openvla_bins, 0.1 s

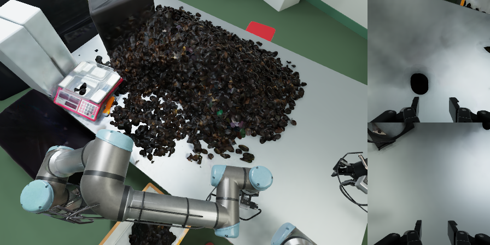R 621 222 760, 0 45 89, -69 -65 33, 42. L 252 318 896, 0 45 89, -94 -30 15, 48. Camera 1018, 0 -45 -89

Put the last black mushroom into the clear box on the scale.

128 128 128 128 128 128 122 128 128 128 128 128 128 139
